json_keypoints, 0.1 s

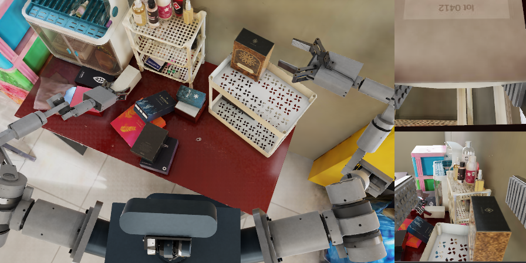R 485 -284 555, 51 85 -13, 86 -51 3, 74. L 605 314 66, 70 -40 -60, 50 87 1, 55. Camera -40 -48 1334, 33 1 -94, 4 -100 0
{"right": {"points": [423.9, -386.5, 570.8, 444.2, -260.4, 553.5, 525.2, -308.3, 556.0]}, "left": {"points": [521.8, 361.5, 137.5, 624.0, 346.4, 65.8, 586.6, 281.4, 65.4]}}

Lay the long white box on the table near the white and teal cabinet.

{"right": {"points": [426.1, -386.9, 567.7, 444.9, -260.3, 549.9, 527.9, -308.8, 552.2]}, "left": {"points": [522.0, 360.9, 130.0, 613.8, 328.0, 58.2, 597.2, 299.0, 57.9]}}
